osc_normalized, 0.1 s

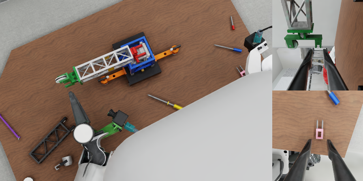R 187 -279 59, 28 4 -96, 12 -99 -1, 26. L 310 117 94, 100 -6 0, 0 1 -100, 19. Camera 151 45 817, 15 -8 -99, -45 -89 0

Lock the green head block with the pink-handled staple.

[-0.001, 0.001, -0.007, 0.000, 0.000, 0.000, -0.29, 0.000, 0.000, 0.000, 0.000, 0.000, 0.000, 0.12]
